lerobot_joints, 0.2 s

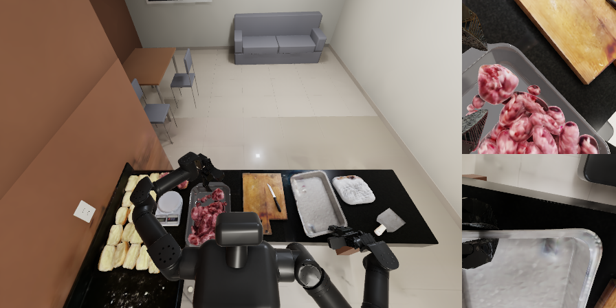R joints 51 -37 -56 -104 31 -42 59, 226 -547 40, 42 10 -90, 88 20 44, 10. L joints -84 46 -85 -96 7 8 -83, 459 127 136, -13 -23 -96, -76 65 -5, 82. Camera -96 -4 1180, 62 3 -79, 2 -100 -3
{"right_j1.pos": 51.0, "right_j2.pos": -37.1, "right_j3.pos": -55.5, "right_j4.pos": -104.2, "right_j5.pos": 31.1, "right_j6.pos": -42.2, "right_j7.pos": 59.3, "right_grip.pos": 11, "left_j1.pos": -84.0, "left_j2.pos": 46.1, "left_j3.pos": -85.3, "left_j4.pos": -96.3, "left_j5.pos": 7.4, "left_j6.pos": 8.1, "left_j7.pos": -82.8, "left_grip.pos": 87}

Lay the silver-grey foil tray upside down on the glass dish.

{"right_j1.pos": 52.1, "right_j2.pos": -36.7, "right_j3.pos": -57.7, "right_j4.pos": -107.6, "right_j5.pos": 28.4, "right_j6.pos": -40.6, "right_j7.pos": 62.3, "right_grip.pos": 0, "left_j1.pos": -82.7, "left_j2.pos": 48.4, "left_j3.pos": -83.7, "left_j4.pos": -102.2, "left_j5.pos": 7.3, "left_j6.pos": 8.4, "left_j7.pos": -76.9, "left_grip.pos": 87}
